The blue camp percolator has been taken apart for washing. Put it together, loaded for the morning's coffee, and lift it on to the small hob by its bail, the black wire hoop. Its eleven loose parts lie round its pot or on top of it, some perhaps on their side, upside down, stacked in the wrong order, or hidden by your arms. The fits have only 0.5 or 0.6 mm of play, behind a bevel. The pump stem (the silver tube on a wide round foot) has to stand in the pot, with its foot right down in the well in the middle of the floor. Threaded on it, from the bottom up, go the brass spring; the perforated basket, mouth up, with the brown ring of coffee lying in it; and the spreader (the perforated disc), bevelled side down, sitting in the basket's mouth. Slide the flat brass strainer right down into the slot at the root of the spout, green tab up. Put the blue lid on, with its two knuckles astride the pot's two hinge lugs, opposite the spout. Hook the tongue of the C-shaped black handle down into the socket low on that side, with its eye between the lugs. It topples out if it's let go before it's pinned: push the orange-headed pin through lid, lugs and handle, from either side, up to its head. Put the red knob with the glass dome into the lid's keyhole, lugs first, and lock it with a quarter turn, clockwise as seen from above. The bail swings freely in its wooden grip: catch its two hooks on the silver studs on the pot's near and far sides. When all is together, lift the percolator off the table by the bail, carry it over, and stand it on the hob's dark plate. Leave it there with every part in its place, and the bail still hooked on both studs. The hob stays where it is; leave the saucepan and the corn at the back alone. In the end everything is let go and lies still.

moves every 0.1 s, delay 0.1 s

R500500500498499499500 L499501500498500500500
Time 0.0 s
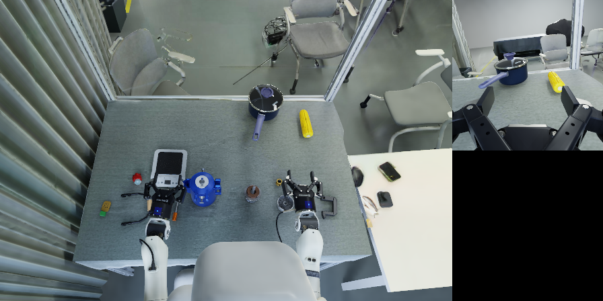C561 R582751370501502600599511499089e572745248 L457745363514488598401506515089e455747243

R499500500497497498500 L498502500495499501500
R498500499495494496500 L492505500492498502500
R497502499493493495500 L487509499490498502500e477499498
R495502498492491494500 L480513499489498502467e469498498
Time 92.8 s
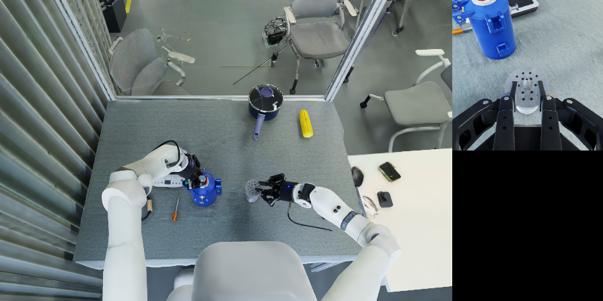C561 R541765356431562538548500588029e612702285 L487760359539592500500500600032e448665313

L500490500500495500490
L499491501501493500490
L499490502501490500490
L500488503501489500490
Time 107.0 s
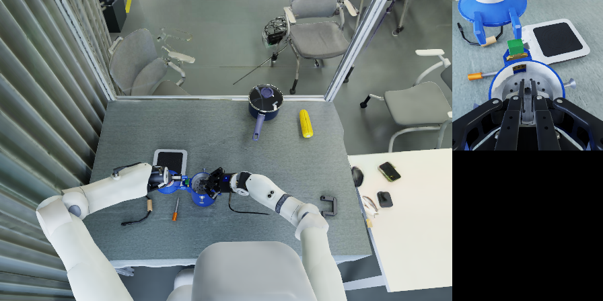C561 R484769361425562524530500595011e569711303 L454750357501593537400500501032e412668299

L499497504
L500498502
L500498501
L499498501
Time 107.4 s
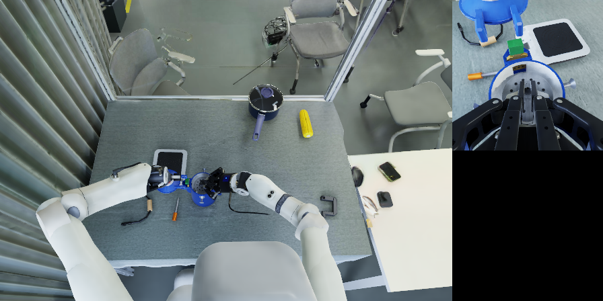C561 R484769361425562524530500595011e569711303 L454749358501592538400500501032e411670298

hold
hold
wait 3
R500501500500500500514
R500501500500500500509
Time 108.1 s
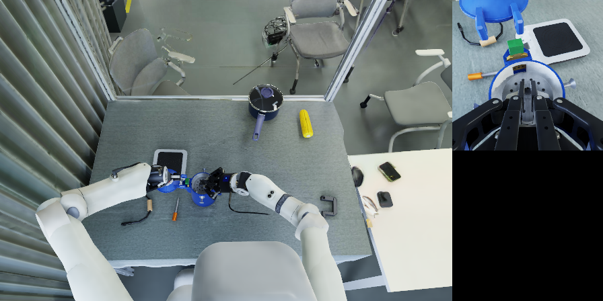C561 R484769361425562524530500595012e569711303 L454749358501592538400500501032e411670298

R500500500500500500507
hold
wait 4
R505495499
R510491498
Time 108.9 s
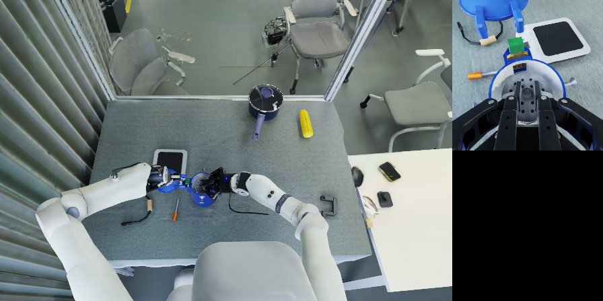C561 R484768360425562523530500595020e571710303 L454749358501592538400500501032e411670298

R520486497
R524481494
R528478494 L503495500e504490503
R529478493 L506489500e506485503
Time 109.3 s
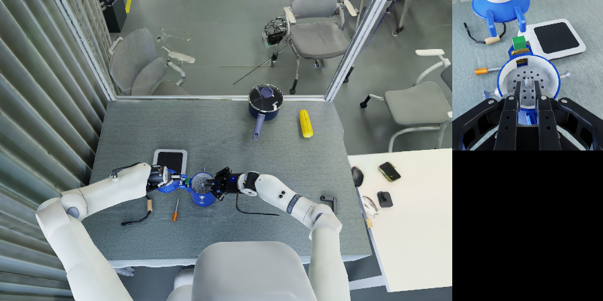C561 R493761357425562523530500595020e581708302 L454749357500593537400500500032e412669299

R527482495498504499500 L517484504
R524486496496508497500 L525484504501500500490
R524492496494510496517 L534489503
R526496496493511496517 L538493503502500499490
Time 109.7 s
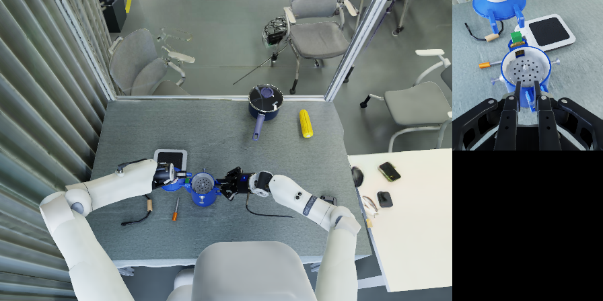C561 R503756355430566527539504592025e592705299 L462744358500593538400500500032e417665302

R524499497494510497511 L535497503e526493513
R528501496495510497500 L533503502e528493513
R534503495494511496500 L532503505
R536504494493511496500 L533507502501500500490
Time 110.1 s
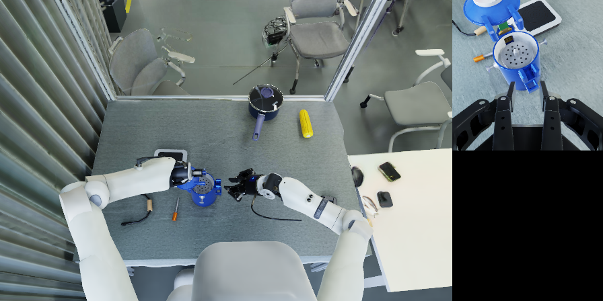C561 R514756354438572531553509585035e600704295 L476744360501592539400501500032e427665307

R536505495494510497500e520502484 L527511501
R538506495494510497500e519502483 L520514500e522500507
R538508494494510496500 L516515501500500499490e522496506
R526505496496507497500 L510508503
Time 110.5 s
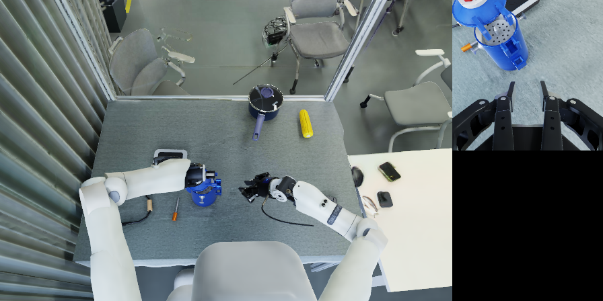C561 R529758352446577533565513575035e607703290 L485749359502592539400502500032e434668310

R526505496497506498500 L505507502
R532506495496507498500 L503509501
R539508495495509497500 L503512500e512496503
R525505496496506498500 L502508500e513490502
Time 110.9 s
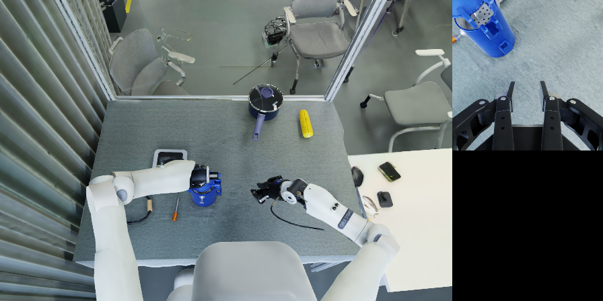C561 R541760351452581534572515568035e613702285 L487753359503592539400503500032e438667311

R524506496496505498500 L500500503
R530507496496507498500 L500498503
R539509495495509497500 L500499502
R527506496497506498500 L500499502e510487501
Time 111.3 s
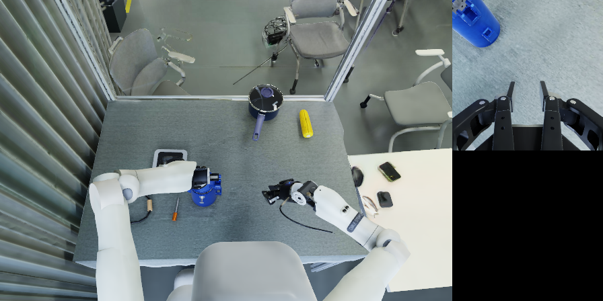C561 R552762350457584533578516560035e617700281 L487753359502592539400502500032e441665311

R526506497497505498500 Le512485501
R532508496496507497500 L500497504
R539510495495508497500e509500485
R526507496496506498500e506502489 L499502499
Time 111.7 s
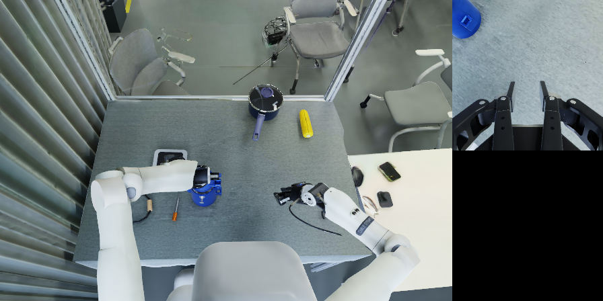C561 R564764348462587532583516553035e621698277 L487753360502592540400502500032e443662311

R526508495496506498500 Le510488500
R532509495496507497500 Le512486500
R539510495496508497500 L500497502
R526507496497506498500
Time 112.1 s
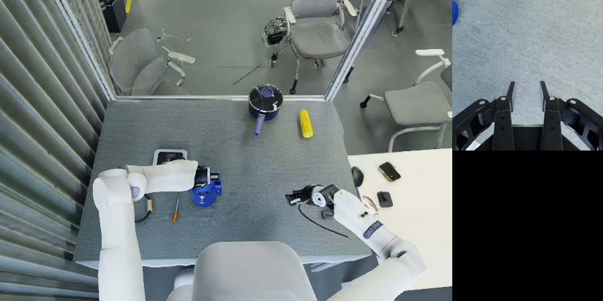C561 R577768347469590531589516543035e624697273 L487753360502592540400502500032e445660311

R526507496496506498500
R531509496495507498500
R538511495495508497500 Le509492500
R525508496497506498500 Le509491500
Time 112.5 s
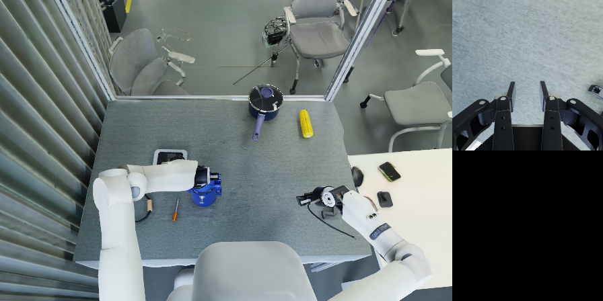C561 R588771346474592529592516535035e625696272 L487754360502592539400503500032e446659311

R525508496496506498500
R531510495495508497500
R537512495495509496500
R525509496496506498500
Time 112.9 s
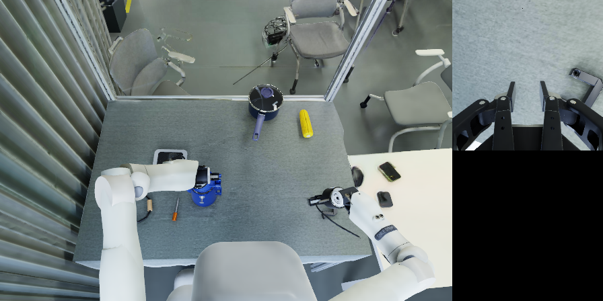C561 R600774345480594526596514524035e626696271 L487753360502592540400502500032e447658311

R525510495495507498500
R530513495494509497500
R534515494494511496500e496509501
R522510496496507498500e497508500
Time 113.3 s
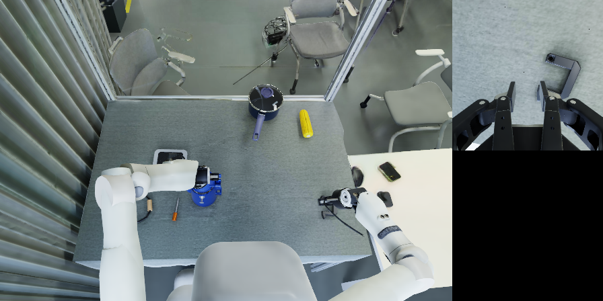C561 R612778343487597521599511512035e625697271 L487753360502592540400502500032e448657311

R521512496495508498500
R524514496493510497500
R523513498494511496500
R511507500497506498500
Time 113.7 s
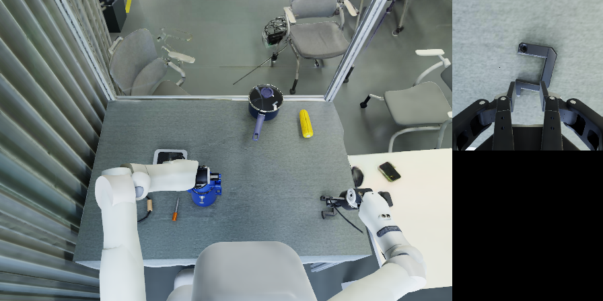C561 R621783342493599515600507498035e623699273 L487753360502592540400502500032e448657311

R508508499496506498500
R510510499495508497500
R509510500495508497500
R507508500496507498500
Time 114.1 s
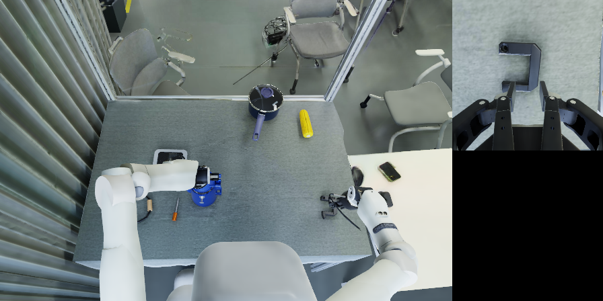C561 R625787341498600510599503488035e620701276 L487753360502592540400502500032e448657311

R503507500498504499500
R501507500498502499500
R500508501
R500507501499502499500
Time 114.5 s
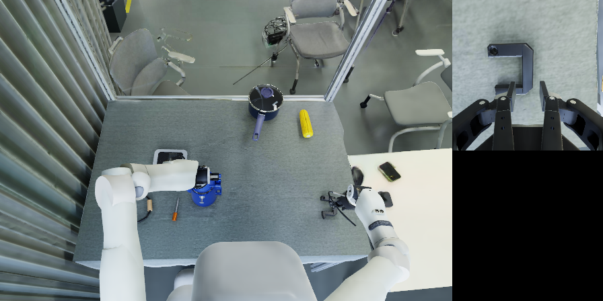C561 R627790341500600507599501483035e618703278 L487753360502592540400502500032e448657311

R500505501
R500504501
R500504501
R500503500
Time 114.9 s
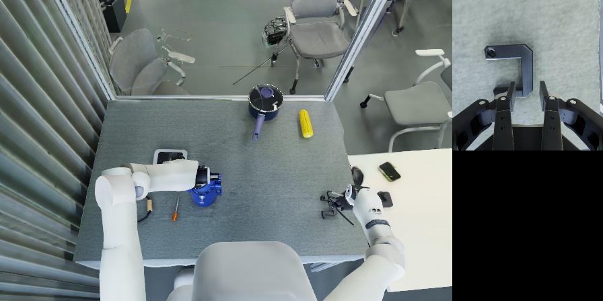C561 R627791341500600506598501481035e616704279 L487753360502592540400502500032e448657311

hold
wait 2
L500503501
L500507501501499499490
L500509500
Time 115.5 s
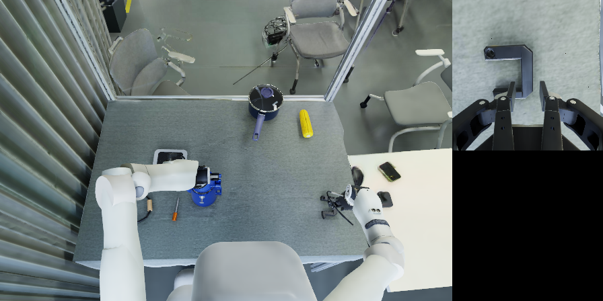C561 R627791341501600506598501481035e616705279 L487754360502591541400503500032e448658311

L500509499
L500508500
L500508500
L500506500
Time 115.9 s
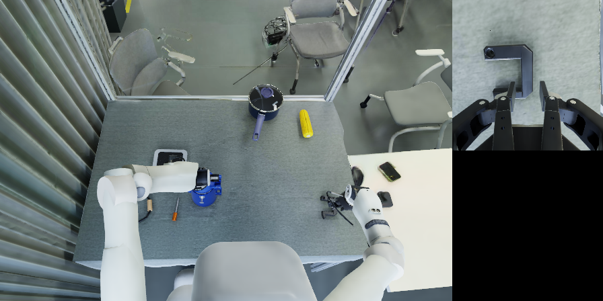C561 R627792341501600506598501482035e616705279 L487757360503591541400503499032e448660312

L499506500
L499507500
L499506500e504501501
L500505500e505501501
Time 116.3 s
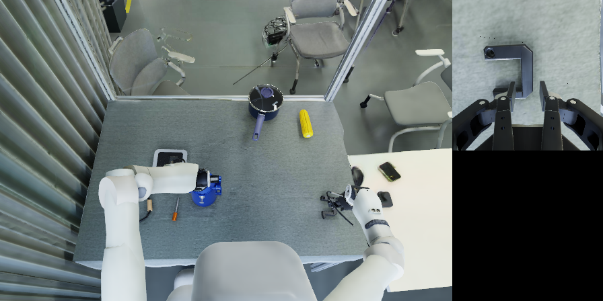C561 R627792341501600506598501482035e616705279 L487759360503592540400504499032e448662312

L500505501
L500503501
L500503500
L499503500
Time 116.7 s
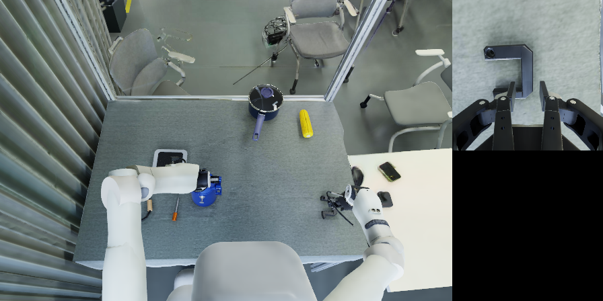C561 R627792341501600506598501482035e616705280 L487760361503591541400503499032e449662312

L499503500
L499503500
L499503499
L499503499
L499503499
L499503499
L499503499
L499503499
L499503499
L499503499
L499504499
L499505499
L499505499
L499505499
L498505498
L498505498
L498505498
L498505498
L498505498
L498505498
L498505498
L498505498
L498505498
L498505498
L498505498
R500505501 L498503498
R500510501 L499500499
R500514501 L499501499499500500514
R500516501 L499501499499500500509
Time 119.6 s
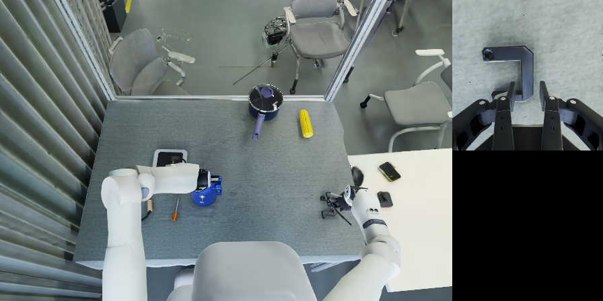C561 R627795342501600507598501482035e614707281 L487760360503591541400503499033e449662312

R499513500 L499501499500500500508
R499509501
R501504500499501500465 L499499493
R500501501499501500465 L499498486
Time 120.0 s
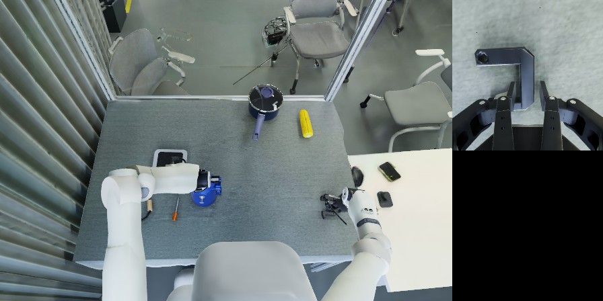C561 R627799341501600506598500481024e610709283 L487760359503591541400503500041e449661312

R498498501500500500477 L500495478
R500498500500500500482 L499494473
R501498499500500500482 L495498472497501500493
R502499499500501500482 L490502473495502501493
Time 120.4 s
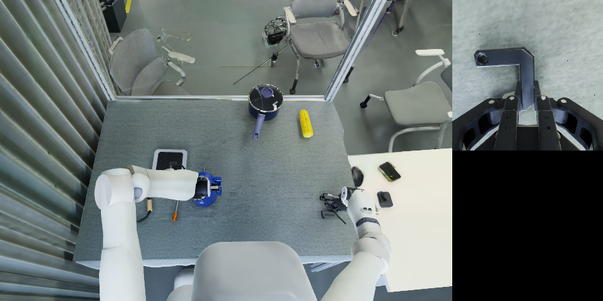C561 R626799342501600506598500482019e610709283 L487758349503592540400503500039e445659311

R502493499 L485506476494502501495
R502486500 L482509479495502501500e491495497
R501484500504500500490 L479512483495502501500e491498498
R499486501509500499490 L478514485495502501500
